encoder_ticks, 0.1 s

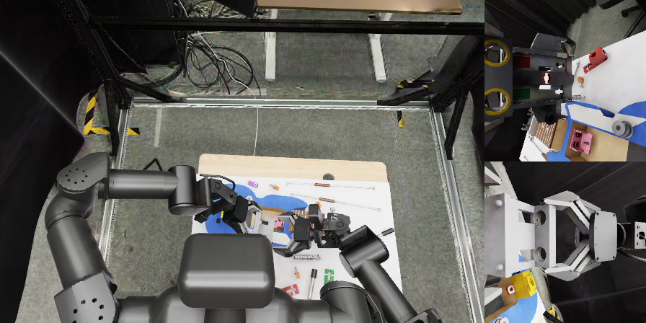R joints 26 -49 10 -117 -32 14 57, 239 -126 260, 4 95 -32, 92 -16 -36, 106. L joints -78 33 -110 -110 -107 -22 25, 255 -79 284, -35 -73 -59, 92 -16 -35, 88. Camera 59 -16 1364, 36 -1 -93, 3 -100 2
2347,1490,2165,712,1681,2211,2691,106,1162,2426,799,792,830,1797,2328,88

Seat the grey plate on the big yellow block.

2391,1455,2108,716,1653,2187,2715,107,1162,2426,799,792,830,1797,2328,47
